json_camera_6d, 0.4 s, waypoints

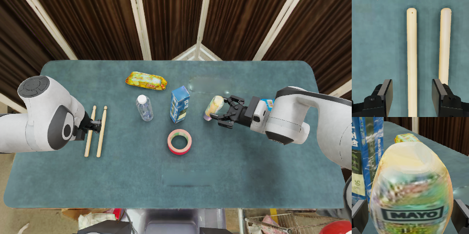R 169 -42 820, -84 -31 45, 49 -80 36, 78. L -329 50 756, 0 37 93, -100 0 0, 38. Camera 847, 1 -37 -93
{"right": {"position": [0.169, -0.042, 0.820], "rotation": [-0.243, -0.516, -0.821, 0.486, -0.797, 0.357], "gripper": 0.078}, "left": {"position": [-0.329, 0.050, 0.756], "rotation": [-0.004, 0.928, -0.373, -1.000, -0.005, -0.001], "gripper": 0.038}}

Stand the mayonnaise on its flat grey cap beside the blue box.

{"right": {"position": [0.168, -0.040, 0.821], "rotation": [-0.243, -0.516, -0.821, 0.486, -0.798, 0.358], "gripper": 0.085}, "left": {"position": [-0.329, 0.050, 0.756], "rotation": [-0.004, 0.928, -0.372, -1.000, -0.005, -0.002], "gripper": 0.038}}
